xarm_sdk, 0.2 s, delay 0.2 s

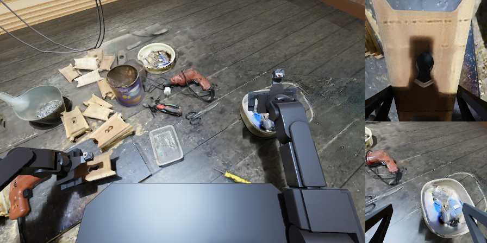R 600 -274 303, 83 -9 -55, 0 -99 17, 99. L 368 411 121, 8 -21 -97, -94 -34 0, 86. Base. Camera 217 24 769, 50 0 -87, 0 -100 0
right.set_servo_cartesian([600.4, -274.4, 302.6, 163.2, -54.9, 14.0])
right.set_gripper_position(843)
left.set_servo_cartesian([368.0, 411.3, 121.0, -179.9, -13.1, -70.0])
left.set_gripper_position(730)
base.move(0.0, 0.0, 0.0)

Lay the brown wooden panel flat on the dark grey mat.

right.set_servo_cartesian([600.4, -274.1, 302.5, 163.2, -54.9, 14.0])
left.set_servo_cartesian([351.0, 416.4, 86.1, -178.8, -12.7, -70.1])
left.set_gripper_position(378)
